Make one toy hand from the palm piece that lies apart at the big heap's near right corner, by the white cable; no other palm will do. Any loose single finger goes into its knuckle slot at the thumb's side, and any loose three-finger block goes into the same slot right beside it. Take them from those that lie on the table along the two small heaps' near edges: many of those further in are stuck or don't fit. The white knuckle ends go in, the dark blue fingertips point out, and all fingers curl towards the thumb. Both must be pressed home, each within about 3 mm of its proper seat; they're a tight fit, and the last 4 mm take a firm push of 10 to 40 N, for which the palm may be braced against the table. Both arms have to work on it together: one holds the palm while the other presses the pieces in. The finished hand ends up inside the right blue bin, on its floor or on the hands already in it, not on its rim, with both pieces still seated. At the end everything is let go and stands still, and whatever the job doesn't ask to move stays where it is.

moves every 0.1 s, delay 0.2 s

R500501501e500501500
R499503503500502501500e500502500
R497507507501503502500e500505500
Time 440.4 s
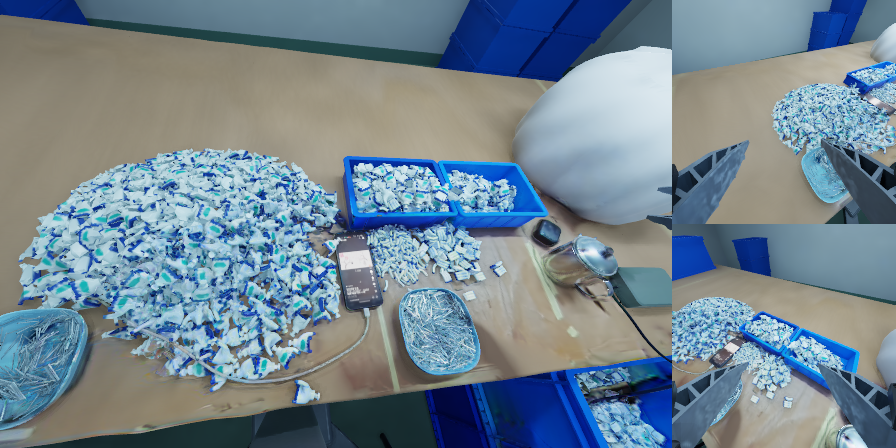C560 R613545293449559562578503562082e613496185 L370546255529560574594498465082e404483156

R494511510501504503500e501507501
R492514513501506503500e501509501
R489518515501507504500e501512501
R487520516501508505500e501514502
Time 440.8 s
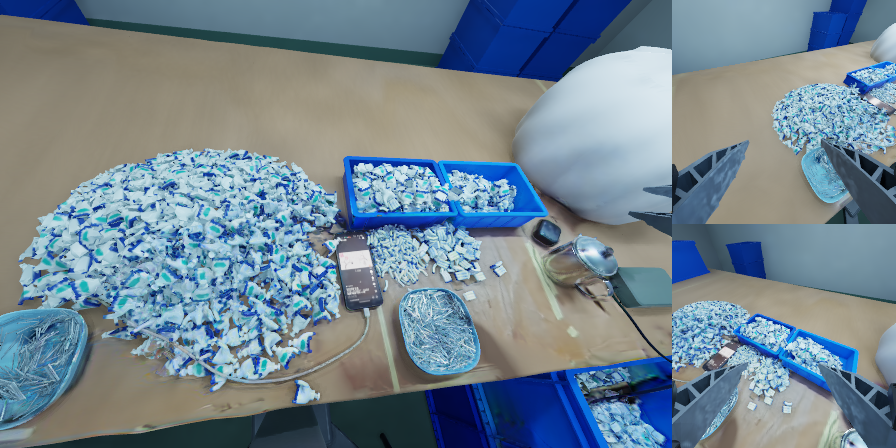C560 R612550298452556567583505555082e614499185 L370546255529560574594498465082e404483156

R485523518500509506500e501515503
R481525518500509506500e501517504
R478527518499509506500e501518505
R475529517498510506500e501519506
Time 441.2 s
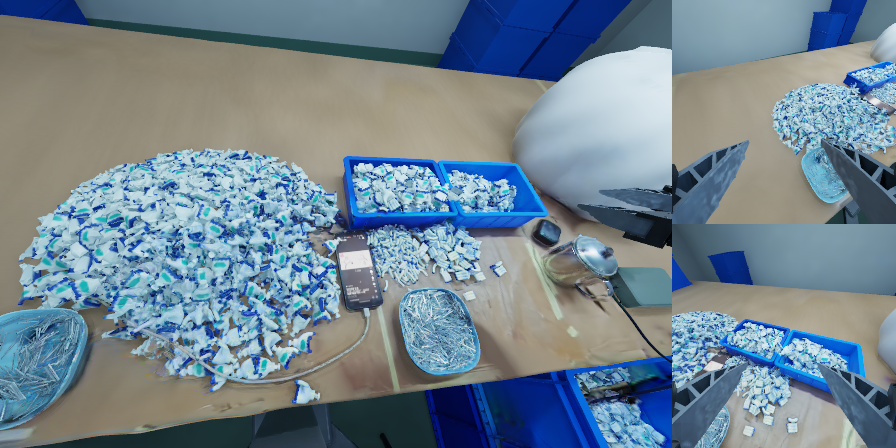C560 R607559305458553573589510544082e614504186 L370546255529560574594498465082e404483156

R473530515497510505500e500519507
R469531513495509505500e500520508
R466532511494509505500e500520509
R462531507494509504500e500520510
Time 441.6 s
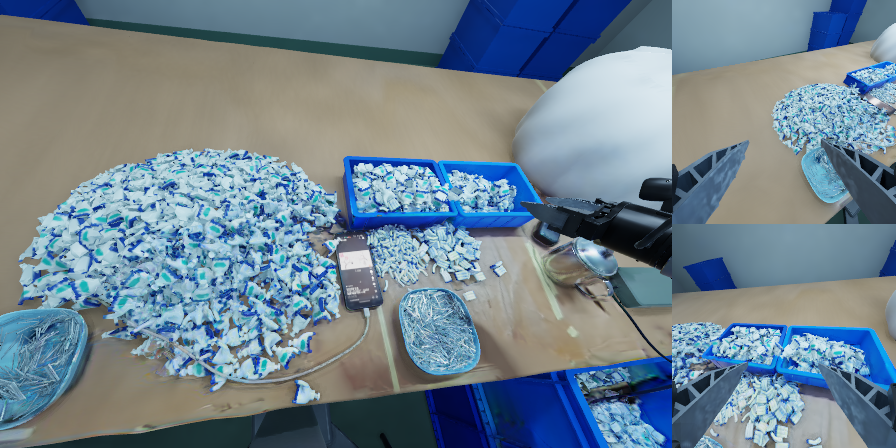C560 R598573311467555577594519527082e614512188 L370546255529560574594498465082e404483156

R459530503493507504500e499519511
R457529499492506503500e499519512
R457528496491505501500e499519513
R456525491490504500500e499518514
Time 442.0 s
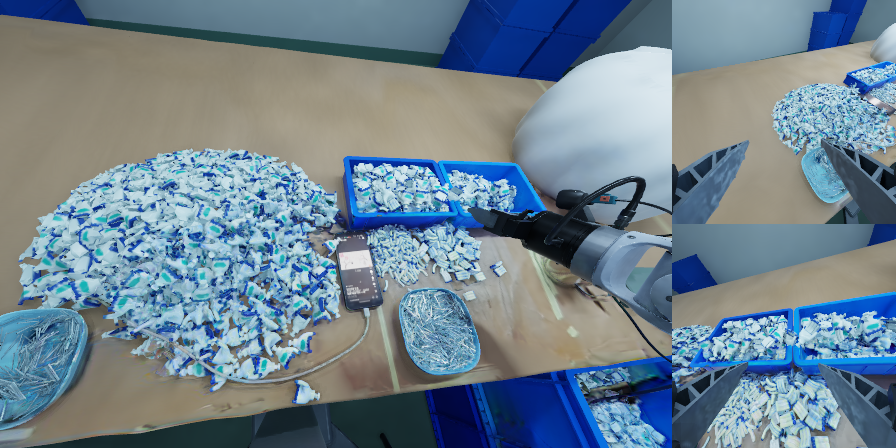C560 R584587312475562574596525512082e614519193 L370546255529560574594498465082e404483156

R457521488490503499500e499516514
R457518484491501498500e499515514
R460516481491500497500e499514514
R463513478490499496500e499513515
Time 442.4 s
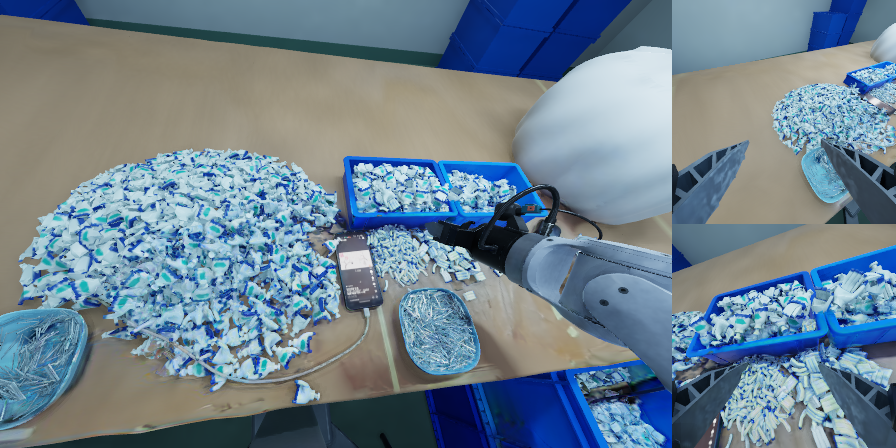C560 R568598306481574565597523502082e613526198 L370546255529560574594498465082e404483156

R467509478491498496500e499511515
R470506478493497495500e499510514
R475505477493497494500e498509514
R478502478493496494500e498508513
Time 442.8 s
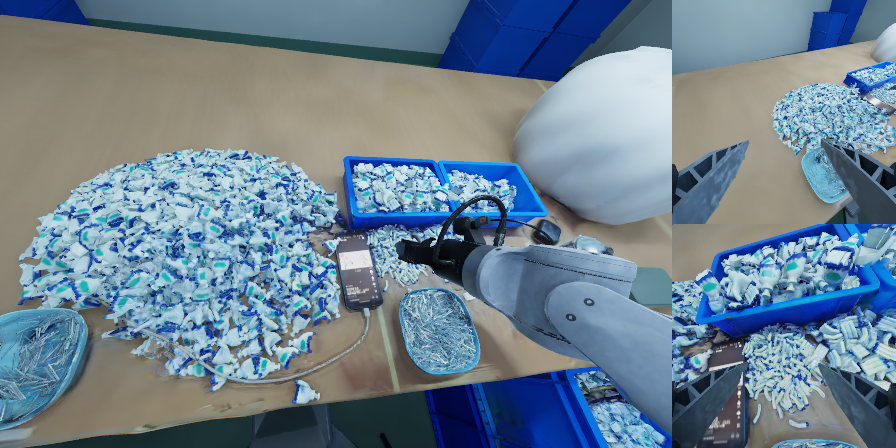C560 R555603296487583554599515500082e613531203 L370546255529560574594498465082e404483156

R482499480495496494500e499507512
R486498482496496494500e499505511
R489498484496496495500e499505510
R491498487497497496500e499504508
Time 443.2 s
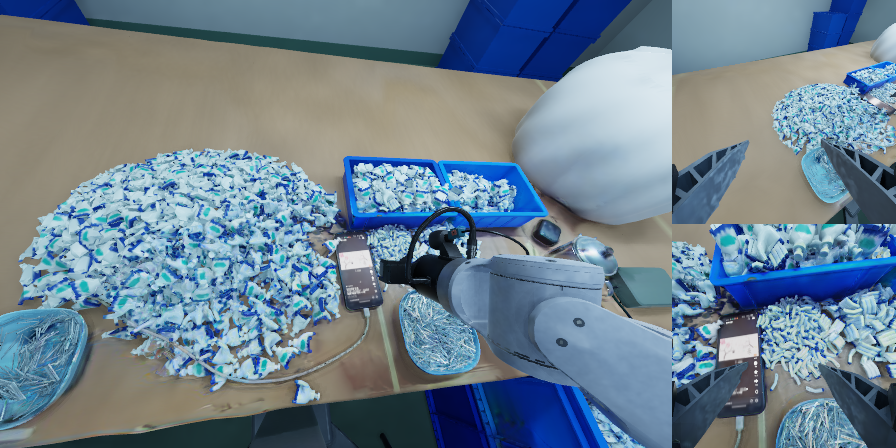C560 R548604287493589545600506503082e612533208 L370546255529560574594498465082e404483156

R493498490498497496500e499503507
R495498493499498497500e500502505
R497498496e500501503
R499499498e500500501
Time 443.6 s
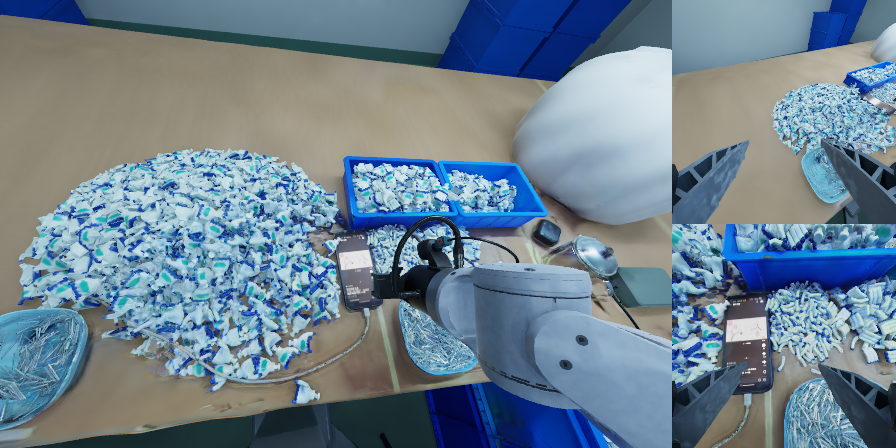C560 R546604282497591542600500507082e612535210 L370546255529560574594498465082e404483156

hold
hold
hold
hold
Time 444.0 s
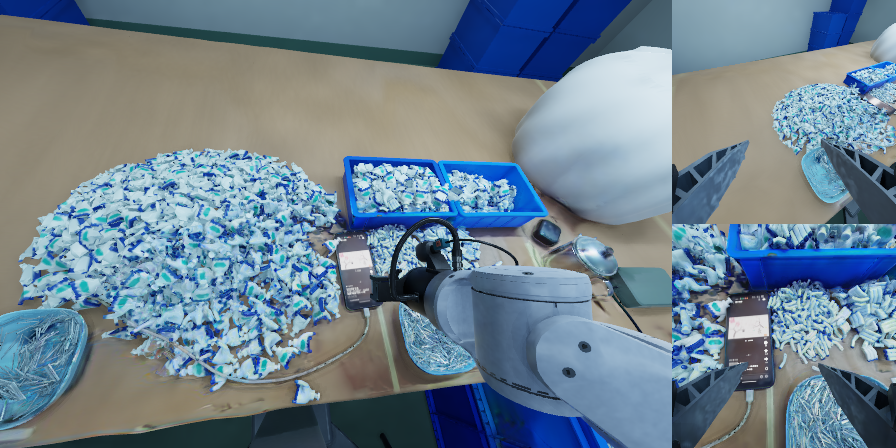C560 R546604282497591542600500507082e612535211 L370546255529560574594498465082e403483156

L504504501499502501500e500499501
L517515502496506504500e498496503
L535528504492512507500e497492506
L552537503490519509500e495490510
L565541500491524510500e493488512
L575541496492527510500e493487514
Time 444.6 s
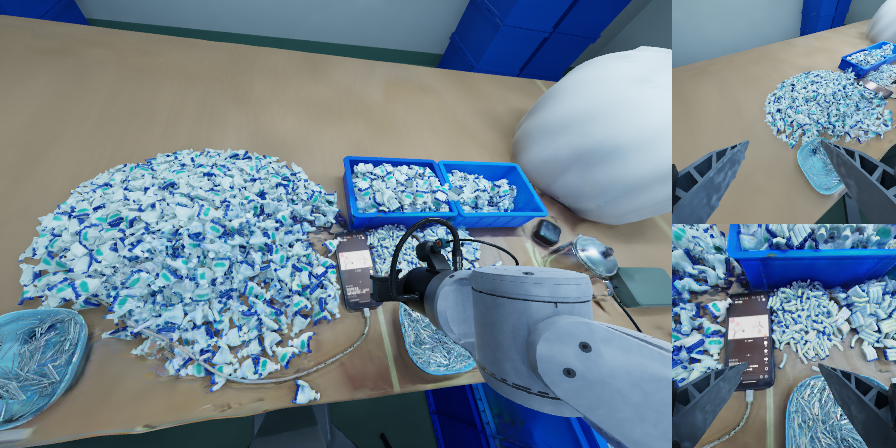C560 R546604282497591542600500507082e612535211 L382556255533570563587504450082e402480158

L581537490494528509500e493487515
L584530486497529506500e493489515
L581521483499527503500e493491514
L572513483501523501500e494492513
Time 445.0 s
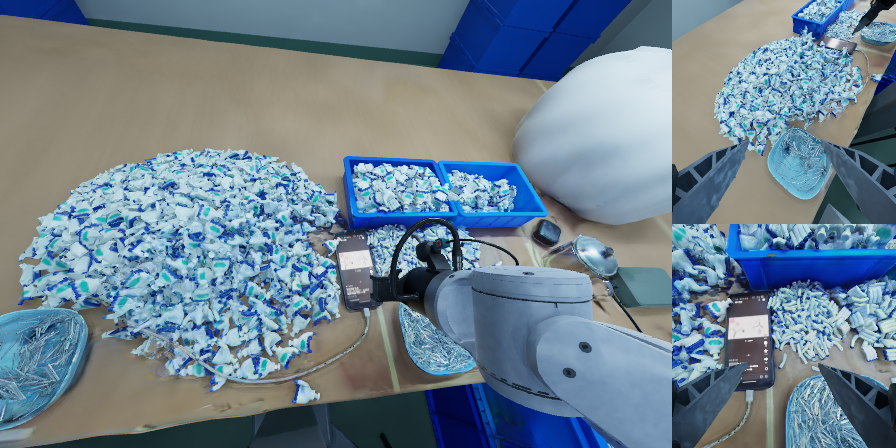C560 R546604282497591542600500507082e612535211 L416572251544581540556511418082e400475164

L557506485502518500500e496494510
L536502490501511499500e497497506
L515501496501505499500e498499503
L503501499
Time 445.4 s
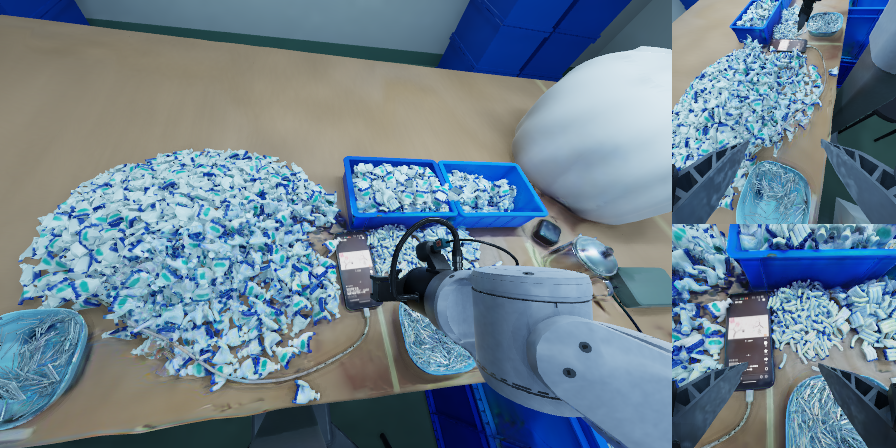C560 R546604282497591542600500507082e612535211 L435575247551580531536513408082e398473167

hold
hold
hold
L502501501e499501501
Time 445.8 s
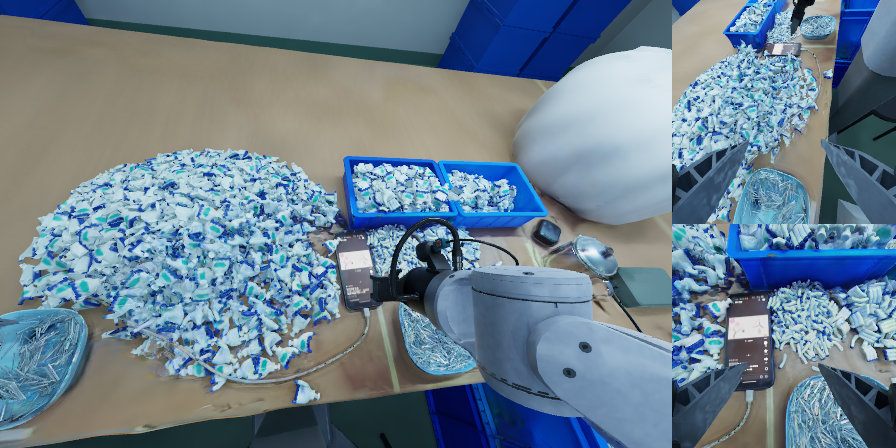C560 R546604282497591542600500507082e612535211 L436575247552580531536513408082e398474168

L507502503500500499500e495506503
L513505506499500497500e491512507
L520506511500501495500e486518511
L527507514500502494500e483523516
L532509515499502493500e481528521
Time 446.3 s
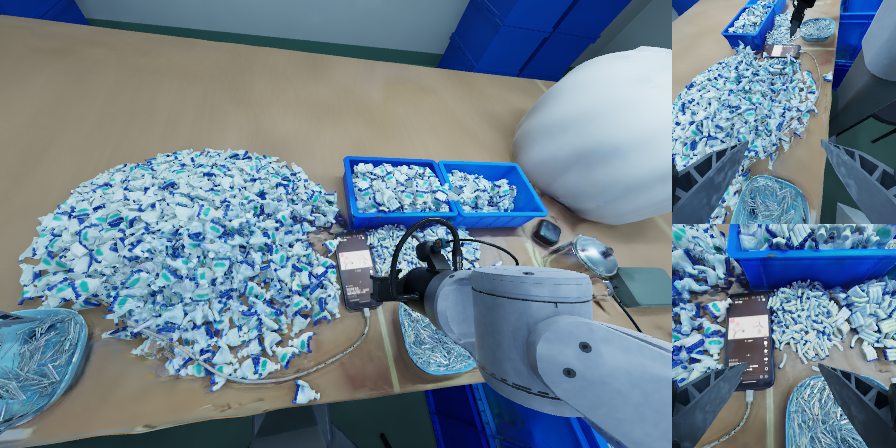C560 R546604282497591542600500507082e612535211 L442577249555578530535511407082e393479172

L538510515499503493500e481531526
L543510514498505493500e481534532
L549509511497507493500e483536539
L551509509497508494500e486535545
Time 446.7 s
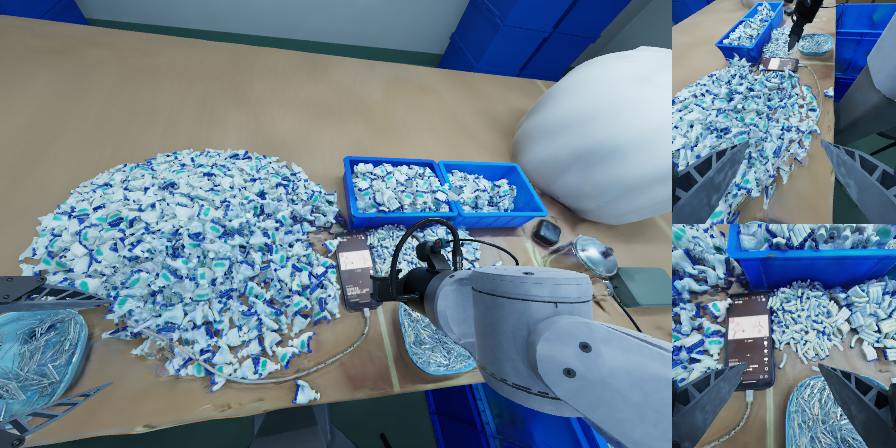C560 R546604282497591542600500507082e612535211 L455581254563573526532506406082e387490181

L554509505497510496500e490534550
L554510500497512498500e495533555
L554510494496513499500e501529559
L550510491497515502500e506523563
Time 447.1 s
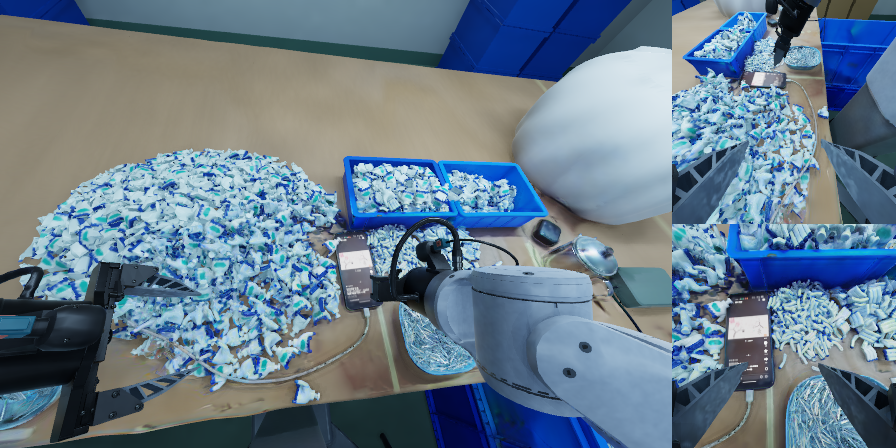C560 R546604282497591542600500507082e612535211 L477586256569571513520499402082e383503201

L545510487499516505500e512519564
L540511483499516507500e518514562
L533512480500517508500e523509561
L526513481502518509500e528504558
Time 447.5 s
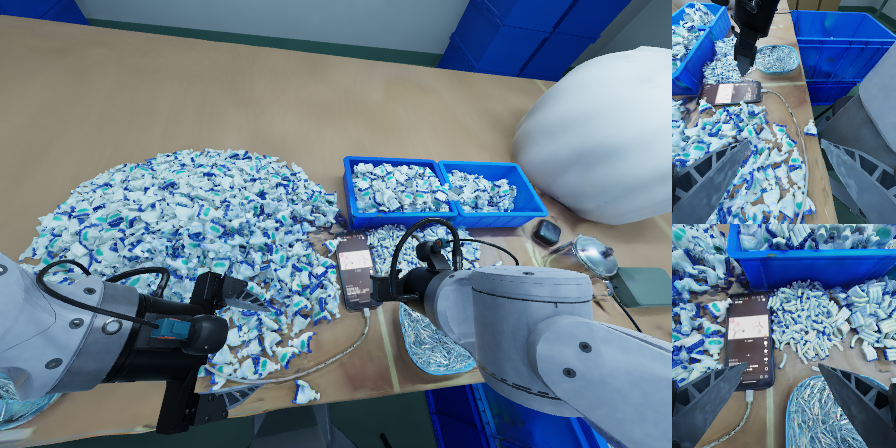C560 R546604282497591542600500507082e612535211 L497592249564577494496496400082e389512228

L518515482503517511500e531500553
L512515483504516512500e533497548
L506514485505515512500e534494542
L502513489505514511500e532492536
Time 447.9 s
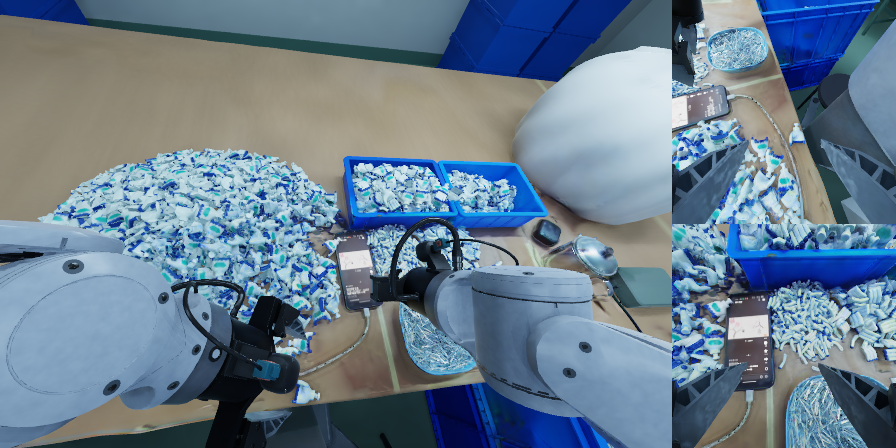C560 R546604282497591542600500507082e612535211 L503597243550585485476497403082e399513247

L498512492505512510500e530491530
L496511496506510509500e527491524
L495508498505509508500e523493518
L496506499503507506500e517495513
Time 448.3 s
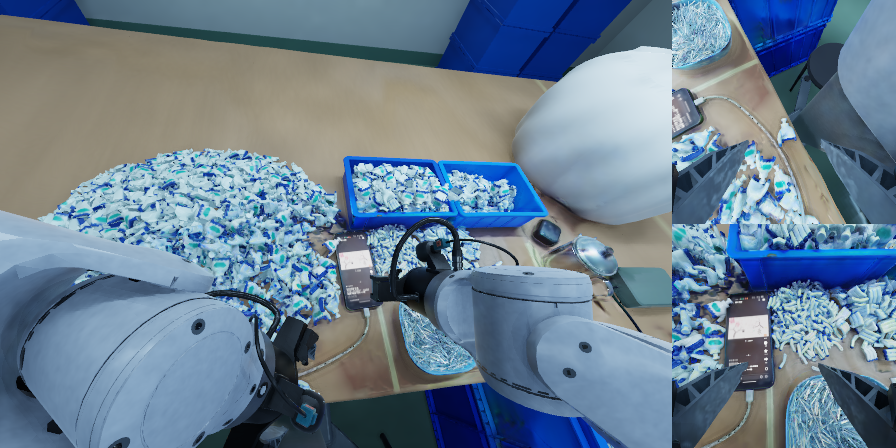C560 R546604282497591542600500507082e612535211 L502603239533593485459500409082e412510260

L498504500502504503500e510496507
L499501501e504498503
L499500502
hold
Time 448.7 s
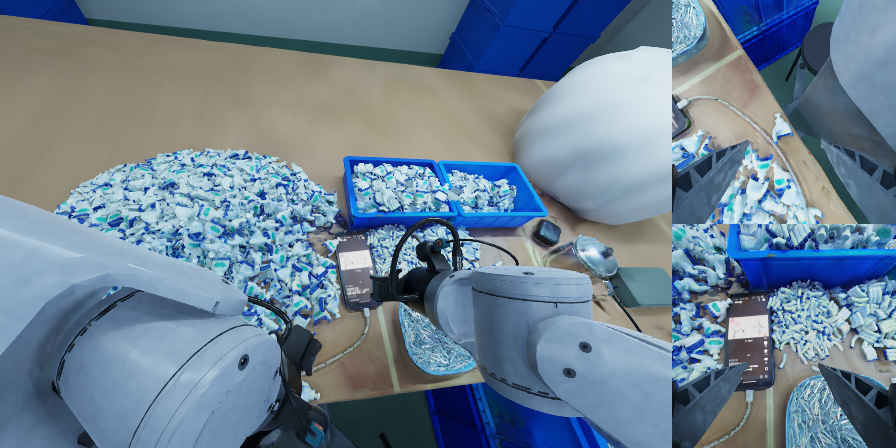C560 R546604282497591542600500507082e612535211 L502604238529595485454500411082e416509264

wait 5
R500503501499499500460 L501503500500500500460
R499506501499499500460 L503506500500500500460
R500508501500500500460 L504508498500500500473
R499509500500500500469 L504509497500500500491
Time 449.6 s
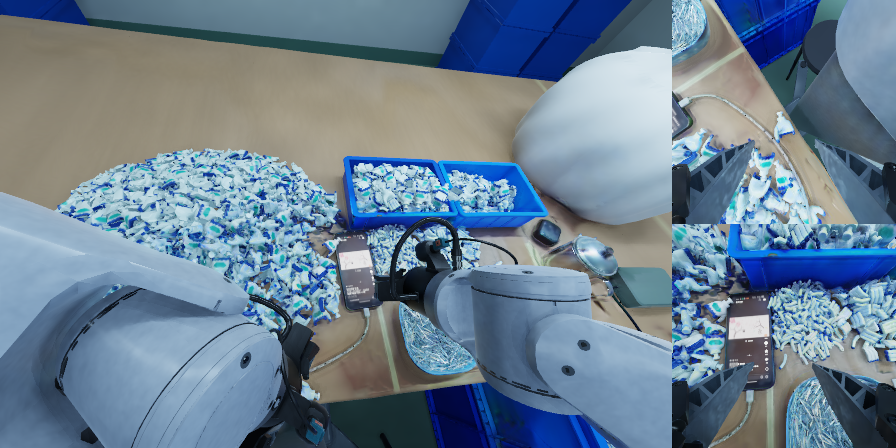C560 R546605282497591541600500508042e612535211 L502605239528595486454501411047e418509264

R500509499499500500481 L503509497e511499507
R499509500500500500493 L504508498e512496508
R499509501 L503508499
R499508500 L503508498
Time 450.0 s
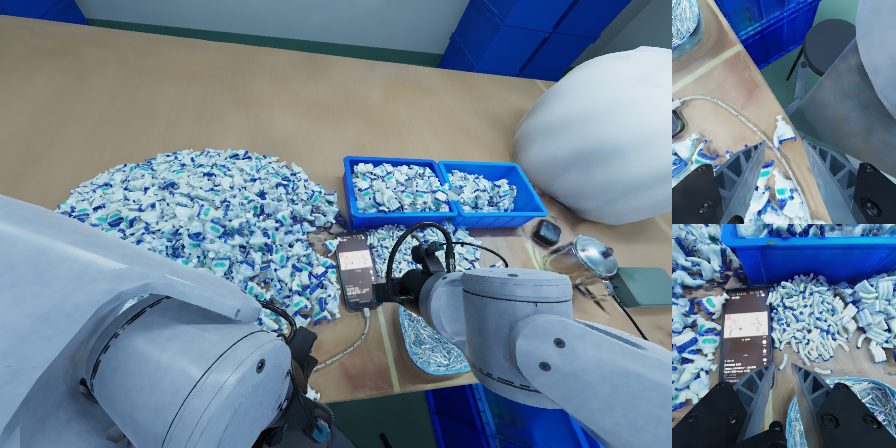C560 R546608282497591542600499508018e611536211 L503608238528595486454501411042e420511266

R500506500 L503507497
R500506500 L503506498e509499504
R499507500 L503506498e509497505
R499506500 L501506499
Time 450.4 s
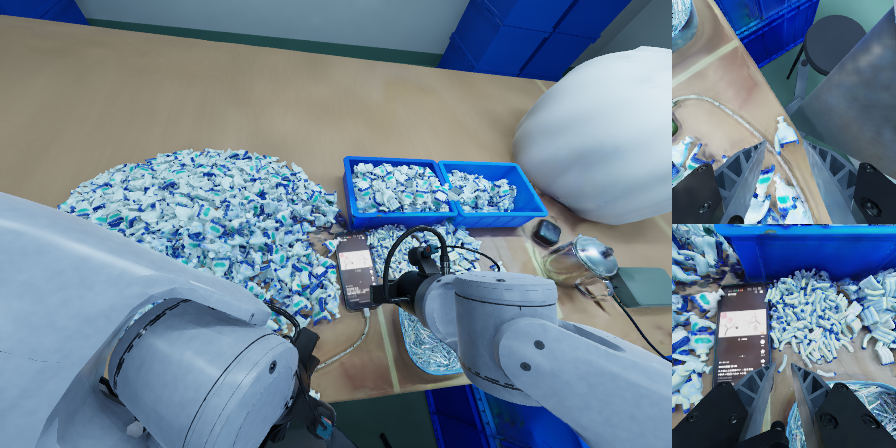C560 R546610282497591542600499508018e611537211 L505611238529595486454501411042e423511267

R499505500 L502505499
R500505500 L502504498
R500505500 L502504497
R500504500 L502504497e507497504
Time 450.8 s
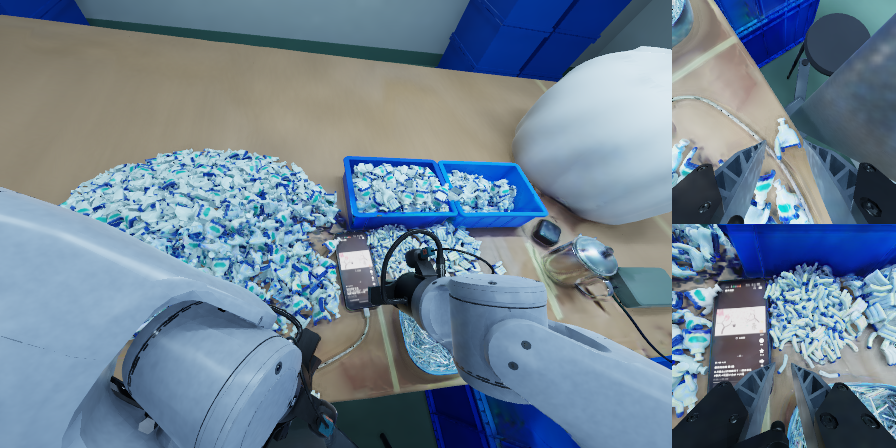C560 R546612282497591542600500508018e610538210 L505613238528595487454501411042e425511268

R499504500 L502504498e509496504
R499504500 L501504500
R499505500 L501504500
R499505500 L502504498
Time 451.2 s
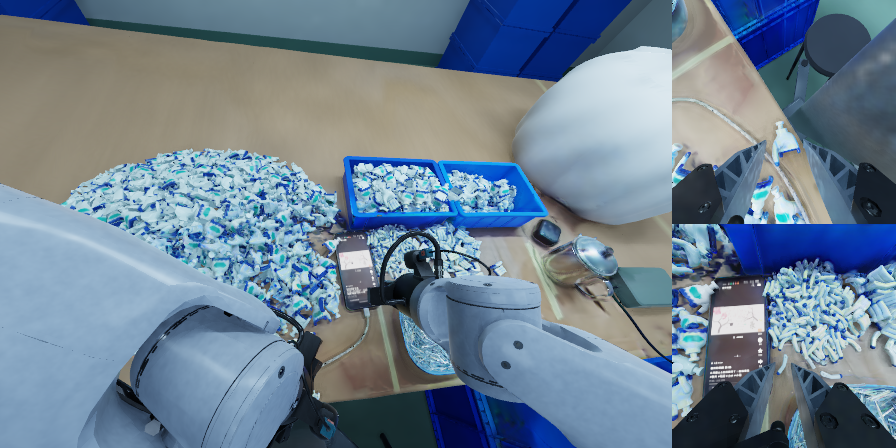C560 R546614282497591542600499508018e610538210 L505614238528595486454501411042e427511269

R500505500 L502504497
R500503500 L502503497
R500503500 L502504498e507498503
R499504500 L502504498e508498503
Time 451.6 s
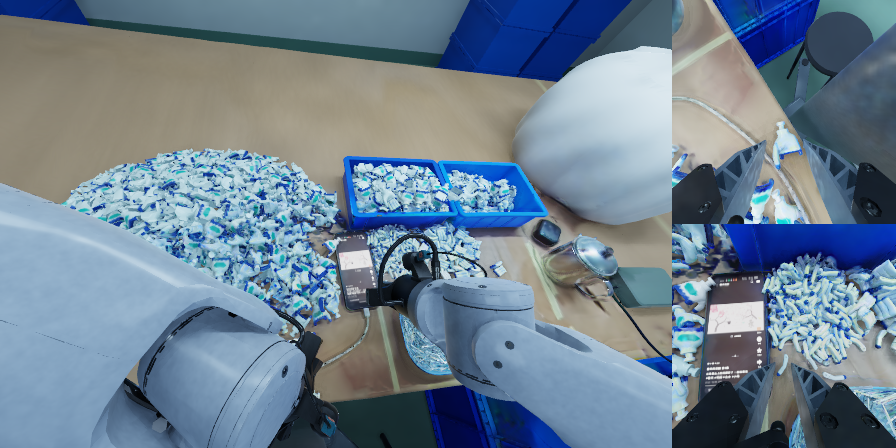C560 R546615282497591542600499508018e609539210 L506616237528595486454501411042e428511269

R500500500 L500500500
R500500500 L500500500
L499496500
L499495499
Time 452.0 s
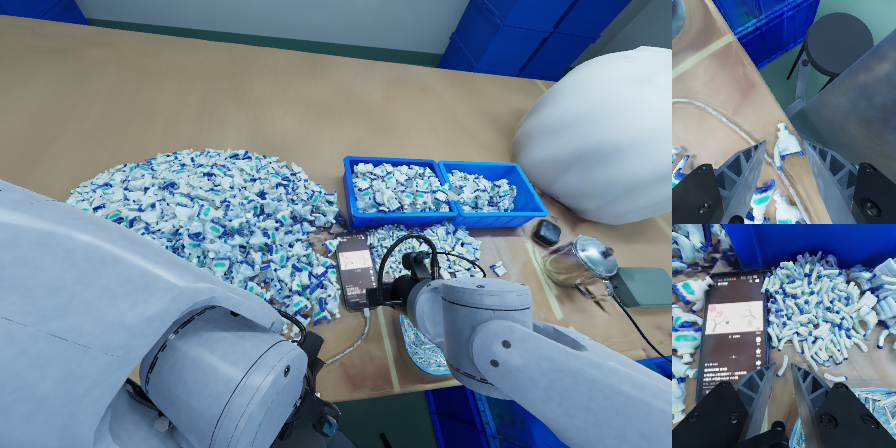C560 R546616282497591542600500508018e609539210 L506615238528595487454501411042e428511269

R500502500 L499498499
R500503500 L499500499
R500503500 L500499499
hold
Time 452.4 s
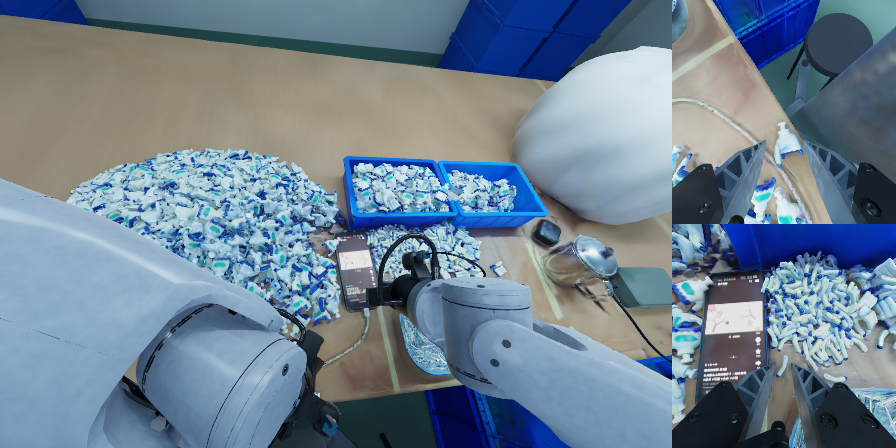C560 R546616283497591542600500508018e609539210 L506614238528595486454501411042e428510269

hold
R500502499
R500502499
hold
R500502499
R500502499
R500501499
R500501499
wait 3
R501502499
R501504499
R501504499
R501503498
R501503497
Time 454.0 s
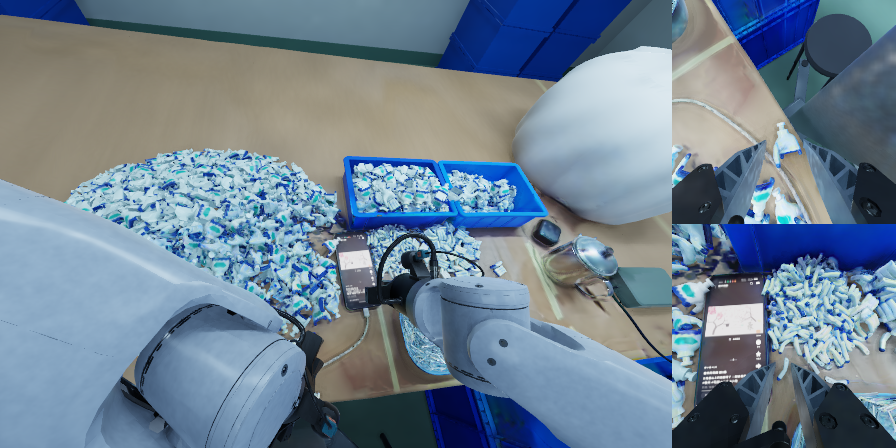C560 R545616283497590543600500508017e609539210 L506614238528595486454501411042e428511269

R501503498
R501503498
R501503498
R501503497
R501503497
R501503497
R501503497
R501503497
R501503497
R501503497
R501503497 L501502499e501502500
R501503497 L502504498500501500500e503504500
R501503497 L502504497e503505500
R501503497 L501503497e502503500
R501503497 L501502498
R501503497
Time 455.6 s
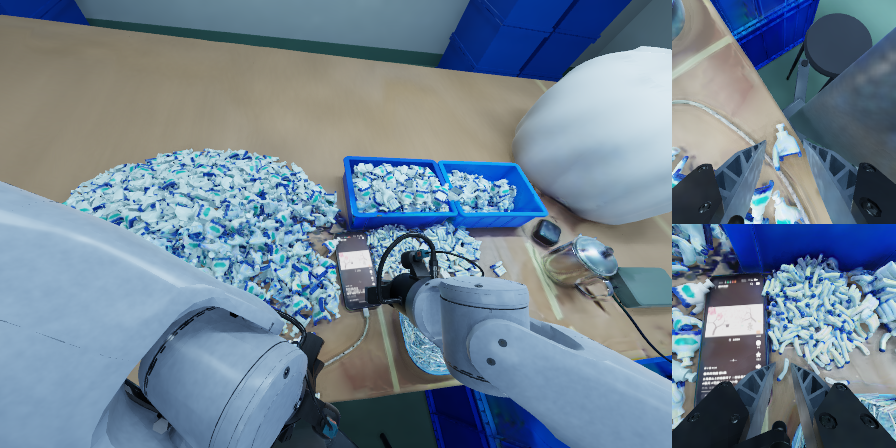C560 R545616283497590543600500508017e609539210 L506615237528595486454501411042e428511269

R501503497
R501503497
R501503497
R501503497
R501503497
R501503497
R501503497
R501503497
R501503497
R501503497
R501503497
R501501496 L500501500
R501500495 L500502500
R500500495499500500483 L500501500500500500460
R500500497499499500483 L500500500500500500460
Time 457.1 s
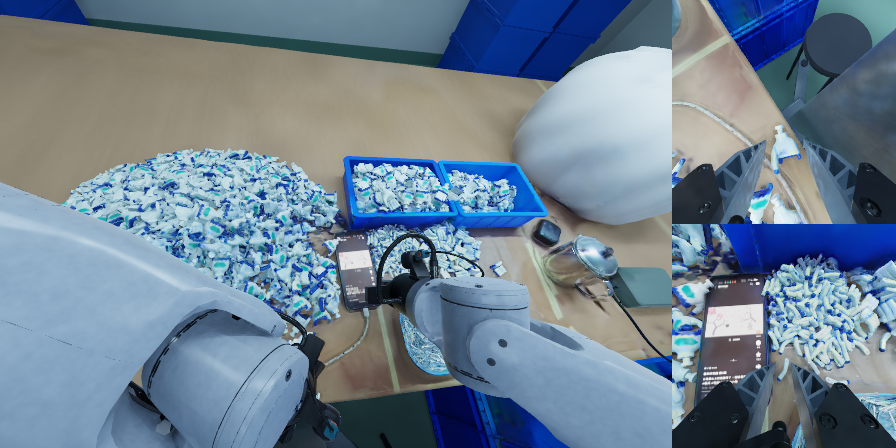C560 R545616283497590542600500507017e609539210 L506616237528595486453501412042e429512269

R501500499499499500495 L501500504501500499470
L501500504501500499471
L502500504501500500471
L501500504
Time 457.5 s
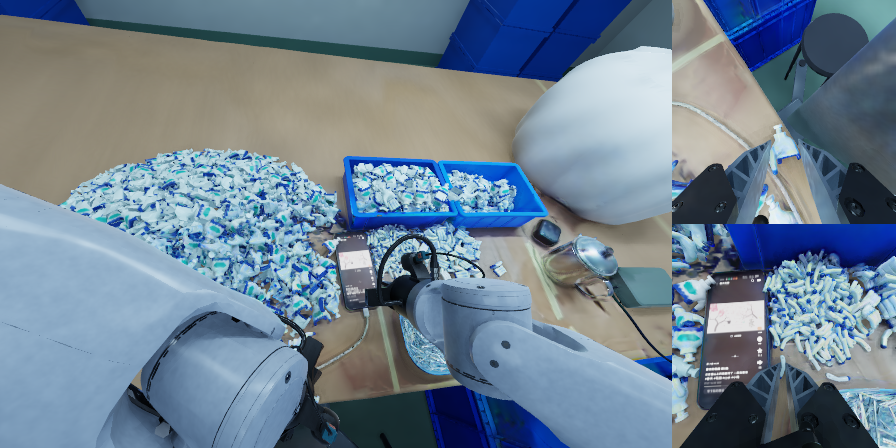C560 R545616282496591541600501508004e609539210 L506616236528595485453500412031e429512269

R501495499 L499494504
R501489499 L497489505
R499485501 L496485502
R498484502 L495485499
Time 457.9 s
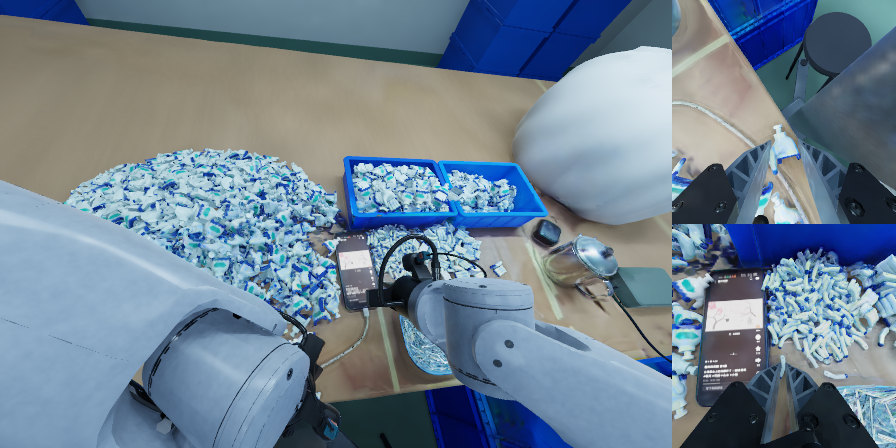C560 R546614281497591540600500508004e610538210 L506613238528595487453501412031e428509270

R499484502 L495485499e498481501
R499490502 L496491498e501484502
R499496501 L498497498
R499498501 L499499495
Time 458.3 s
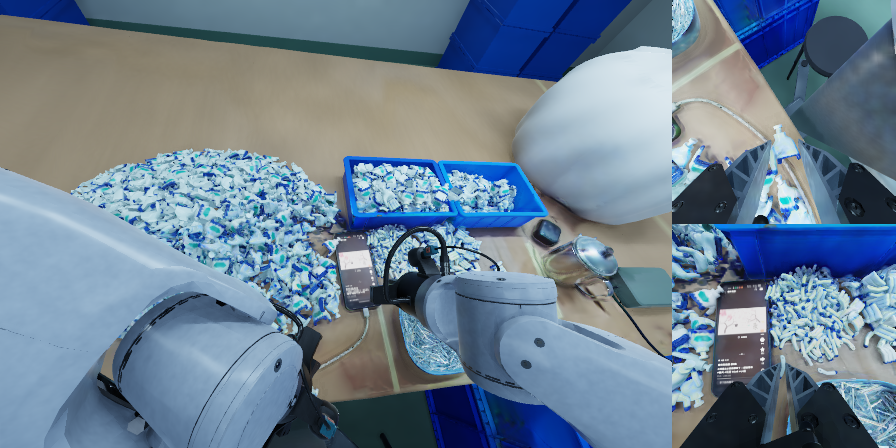C560 R546610282497591541600500508004e611536211 L504609239528595487454501411030e427505270

R499498501 L500499495
R499498501 L500499495
R499498501 L500499497
R499498501 L499499498
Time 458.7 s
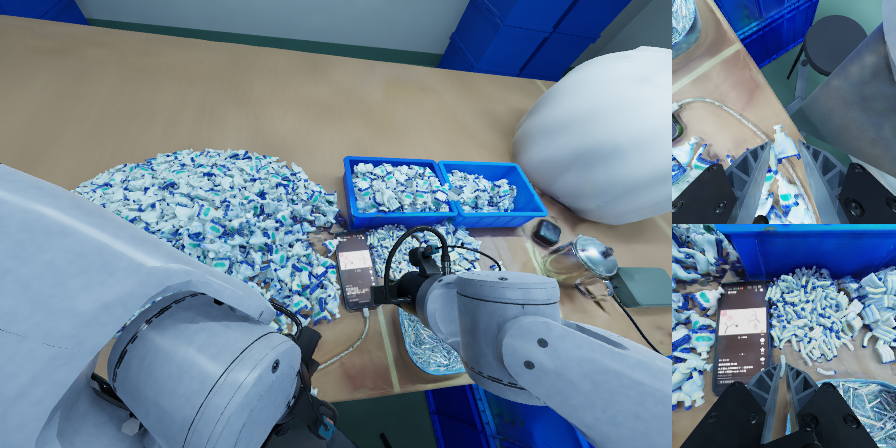C560 R546609282496591541600500508004e611536211 L504609238528595486453501412030e427504270

hold
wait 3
L505502501
L510505501
L512506501
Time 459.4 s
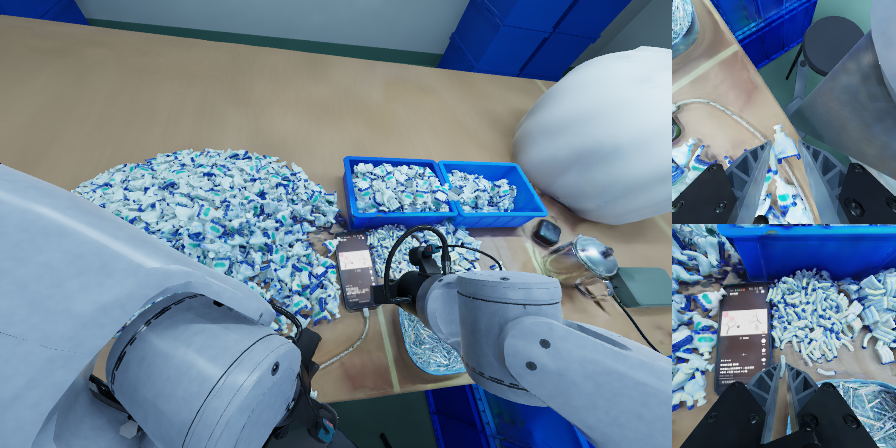C560 R545609282496591541600500508004e611536211 L505609238528595486453500412030e428505270

L510505501
L509505502
L509505502
L508504502e512499504
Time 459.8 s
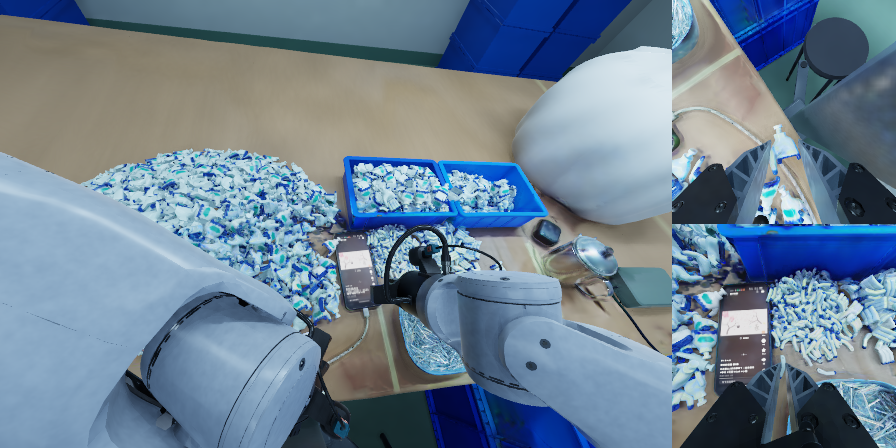C560 R545609282496591541600500508004e611536211 L509611238528595485453500412030e431506271

L505503502e510496504
L503504503
L504505503
L504505502
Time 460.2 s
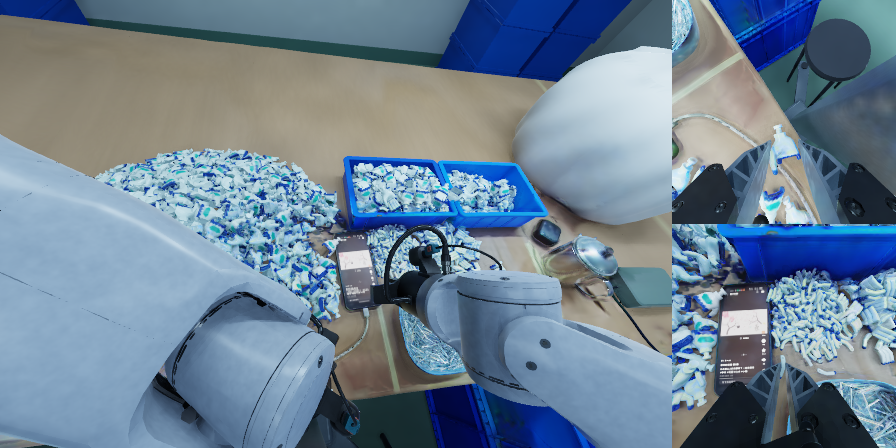C560 R545609282496591541600500508004e611536211 L511612239528595485453500412030e435507272

L504504500
L504504500
L504504501
L504504501e507499502
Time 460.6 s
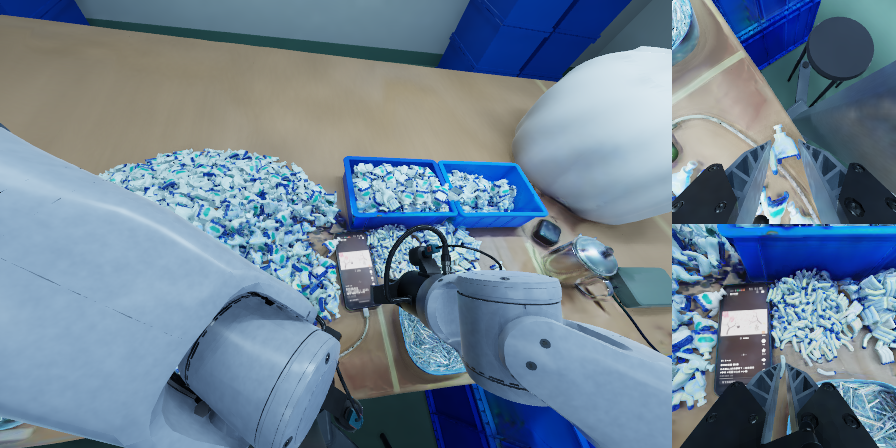C560 R545609282496591541600500508004e611536211 L512614239528595486453500412030e437508273

L503504501e507498502
L501504502
L501504503
L501503501500500499514
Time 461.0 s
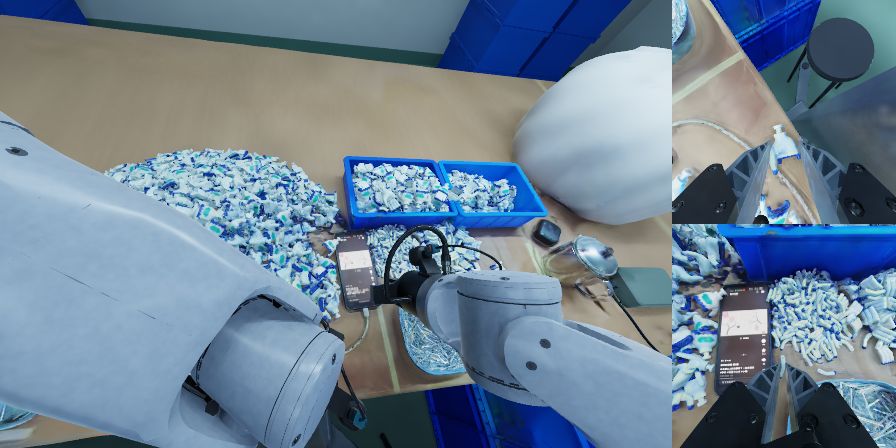C560 R545609282496591541600500508004e611536211 L513615239528595485453500412030e438508273

L501502500500500499509
L500501501500500500506
hold
hold
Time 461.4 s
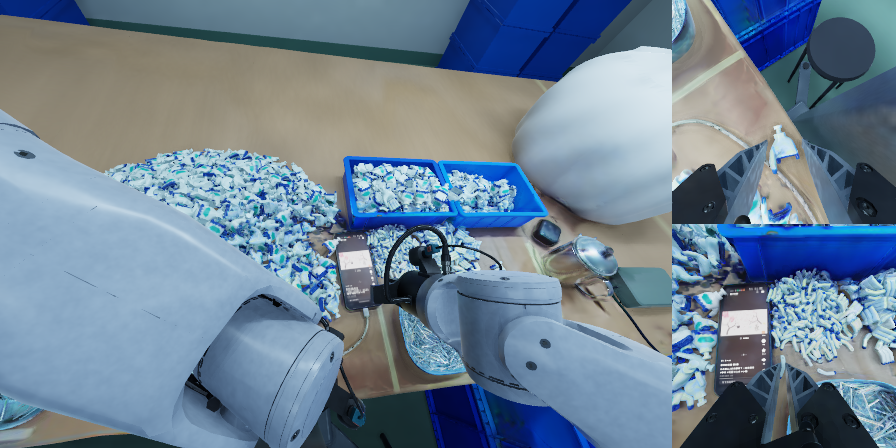C560 R545609282496591541600500508004e611536211 L513616239528595485453500412039e439508273

hold
L501499501496500502500
L502498500492500505500
L504498503493500505500
L504499503494500503500
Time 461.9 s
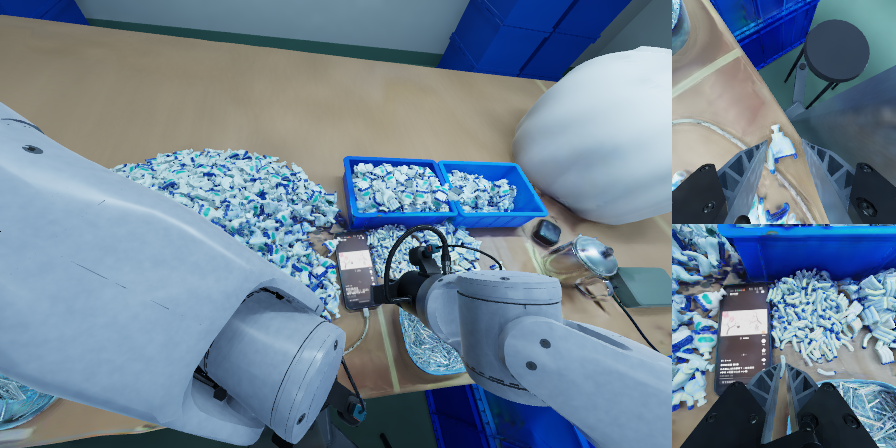C560 R545609282496591541600500508004e611536211 L513616238524595479453492412039e440508273

L502501503497500501500
L501502503
L500502501
L500502501
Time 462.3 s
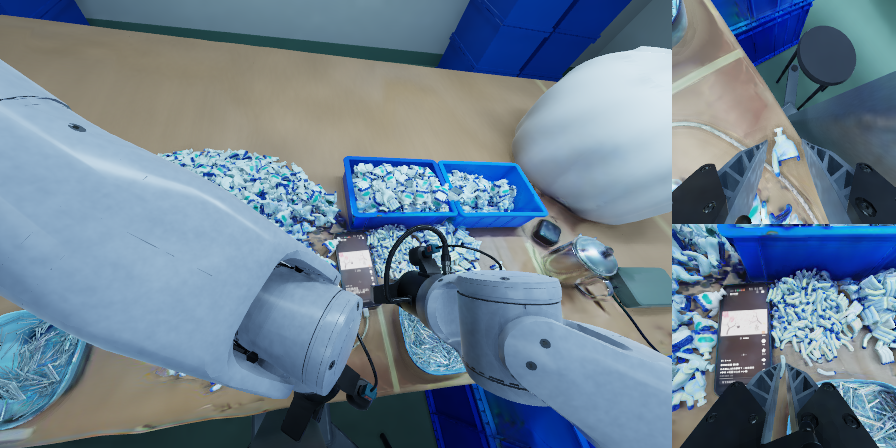C560 R545609282496591541600500508004e611536211 L514615239522594473453486413038e442507274

L500502501
L500502501
L500502501
L500502501
L500502501
L500502501
L500502501
L500502501
L500502501
L500502501
L500502501
L499501501
L499500501
L499500501501500501462
L499500500500500501462
L500500499500501500476
L500500500500500500476
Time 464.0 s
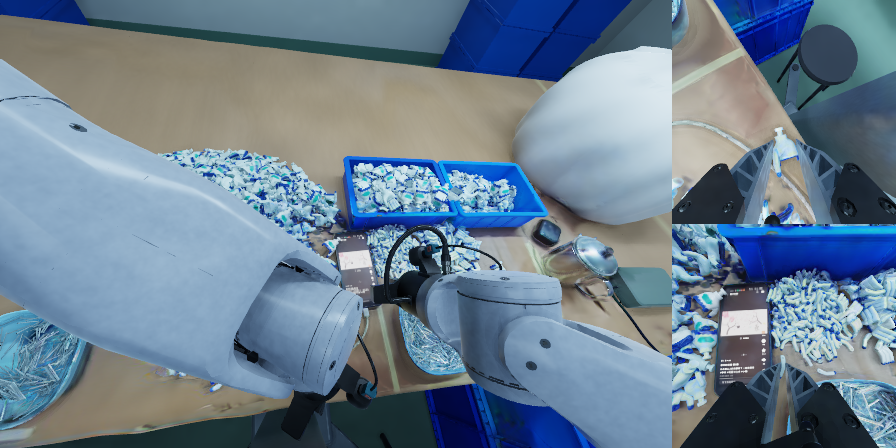C560 R545609282496591541600500508004e611536211 L514615239522594474453487413025e442507274

L500500500500500500476
L498494502
L497488504
L497486504
L497486504
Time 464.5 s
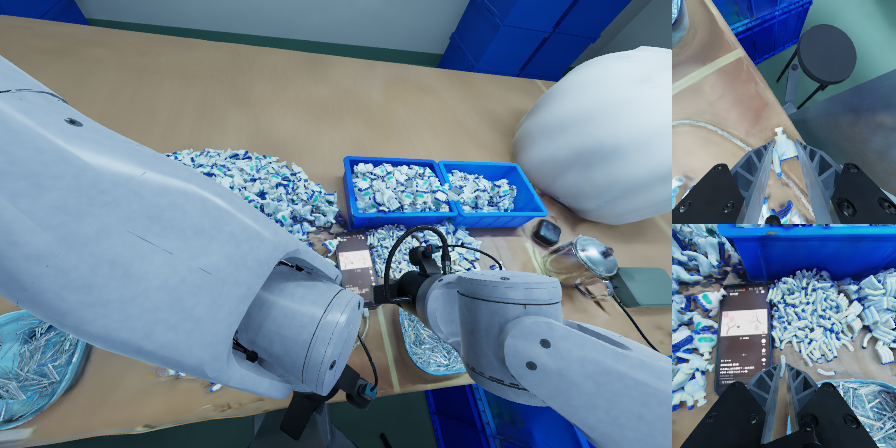C560 R545609282496591541600500508004e611536211 L514613239522594474453487413025e442505274

L496486504
L498491503
L499497501
hold
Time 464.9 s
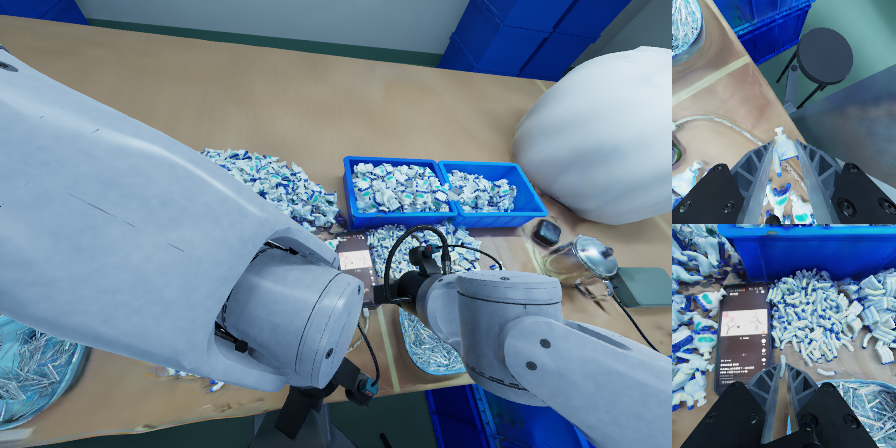C560 R545609282496591541600500508004e611536211 L513608241522594474453487413025e440501274

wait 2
R499500502501501501498e499502499
R496497507502503504498e498503496
R492493513502505510498e496504491
R491488520504507514498e495504487
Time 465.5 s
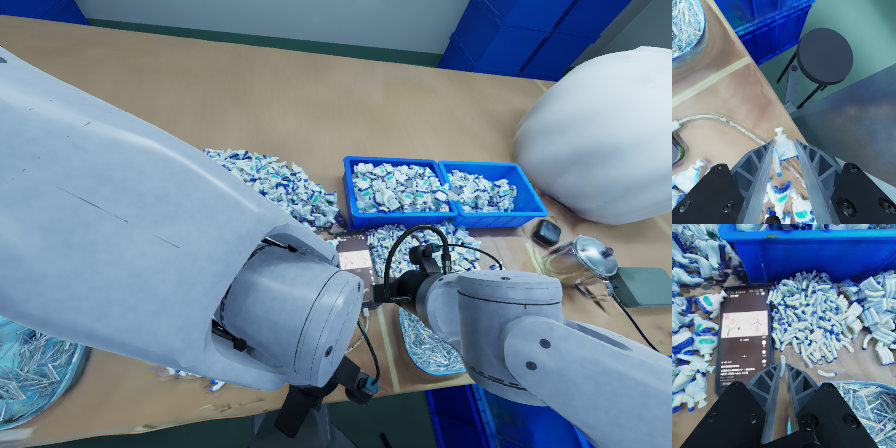C560 R545608283495590543600503507004e611537210 L513608241522594474453487413025e440501274

R495483526506510517498e495503483
R499477531508511520498e493503479
R507470537510512520498e492503476
R517463539512513520498e491501474
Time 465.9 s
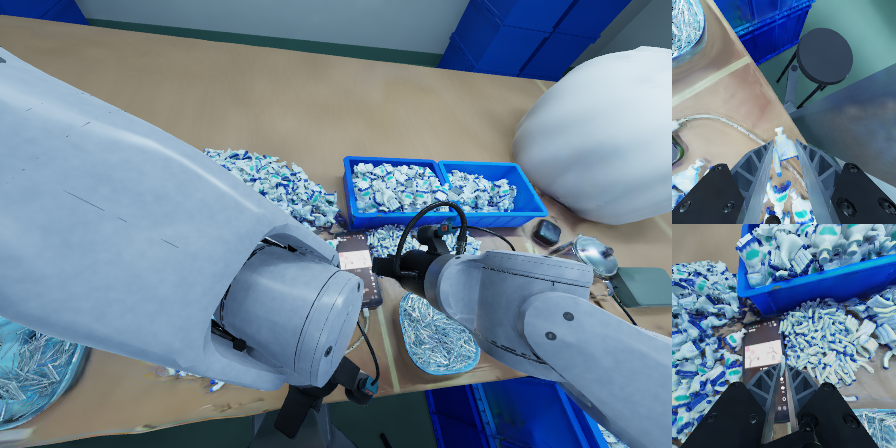C560 R541600295477582552596528497004e608538204 L513608241522594474453487413025e440501274

R529455540516514520498e490499471
R541449536518514518498e490496469
R551445530519513514498e489494469
R559441523520513511498e489493470
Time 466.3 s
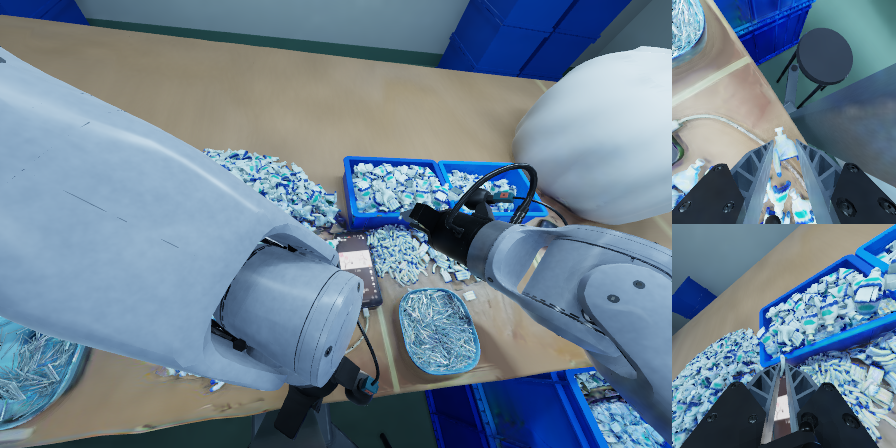C560 R550580311467558574582557492004e605538193 L513608241522594474453487413025e440501274

R563440514520512508498e489491470
R562442504520510505498e489489472
R558445497518509502498e489489475
R551451492516508500498e490489478
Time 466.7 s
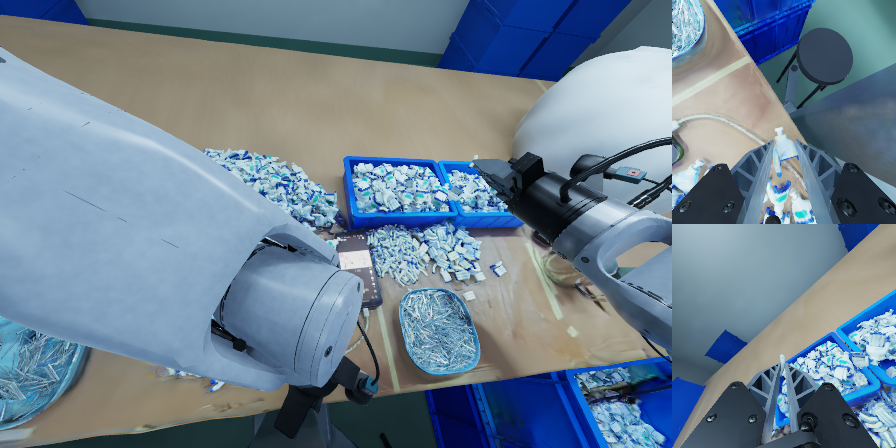C560 R576550318474524593572569502004e600534181 L513608241522594474453487413025e440501274

R540458490513506499498e492490483
R529471490509504498498e494492487
R518483493505502498498e496495492
R509495497e498498497
